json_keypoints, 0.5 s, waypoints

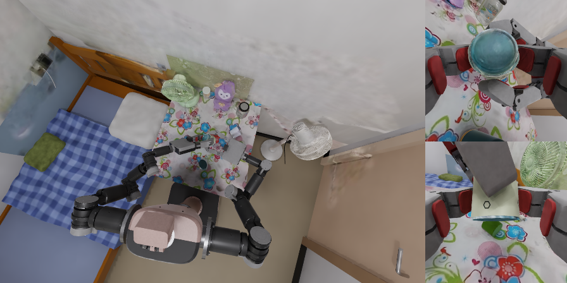R 523 -69 156, 32 93 -18, 94 -29 18, 49. L 525 -89 161, 48 -74 -47, -37 -66 65, 45. Camera 222 -163 1338, 24 4 -97, 17 -99 0
{"right": {"points": [484.1, -180.5, 178.1, 490.5, -59.1, 149.9, 555.2, -79.1, 162.2]}, "left": {"points": [467.7, -0.5, 218.0, 513.1, -110.7, 182.7, 537.4, -67.8, 140.0]}}

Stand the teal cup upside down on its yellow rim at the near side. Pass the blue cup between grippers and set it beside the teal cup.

{"right": {"points": [484.5, -179.9, 179.0, 513.0, -65.4, 154.8, 533.8, -71.9, 158.8]}, "left": {"points": [467.1, -1.4, 218.7, 512.4, -111.4, 183.2, 536.2, -69.6, 141.2]}}
